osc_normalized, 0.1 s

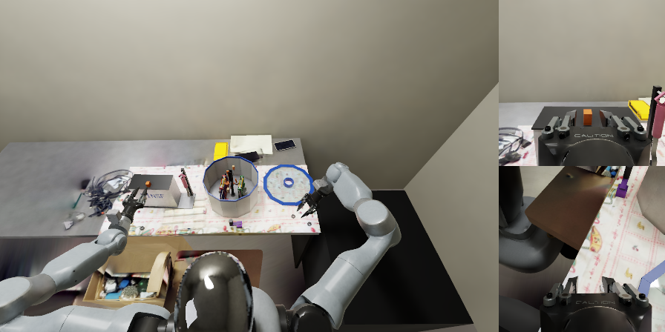R 497 -332 97, -18 49 -85, 94 34 0, 40. L 603 439 240, 98 -9 -20, -9 -100 0, 39. Camera -51 -62 1164, 64 -2 -77, -5 -100 -2

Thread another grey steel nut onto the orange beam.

[-0.045, -0.064, -0.060, 0.002, 0.011, 0.023, 0.15, 0.000, 0.000, 0.000, 0.000, 0.000, 0.000, 0.21]
